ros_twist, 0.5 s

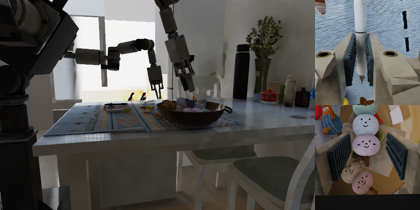R 548 -259 149, 34 3 -94, 9 -100 0, 36. L 552 232 51, 16 -6 -98, 95 -27 17, 10. Camera 273 -960 214, 22 96 -17, 98 -22 0

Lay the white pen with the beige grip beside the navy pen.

right_twist: {linear: {x: 0.000, y: 0.000, z: 0.000}, angular: {x: 0.00, y: 0.00, z: 0.00}}
right_gripper: {position: 0.036}
left_twist: {linear: {x: 0.003, y: -0.001, z: 0.035}, angular: {x: 0.12, y: -0.04, z: -0.71}}
left_gripper: {position: 0.000}
